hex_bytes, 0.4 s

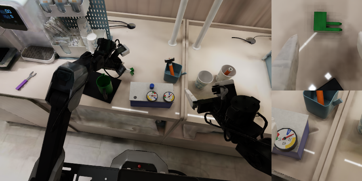R 234 504 263, -18 43 88, 98 0 20, 95. L -54 682 486, 52 76 39, 59 0 -80, 57. Camera 762, 0 89 45, 100 0 0

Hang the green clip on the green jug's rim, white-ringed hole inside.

80080080080080080006480482089A79A7E984A68C
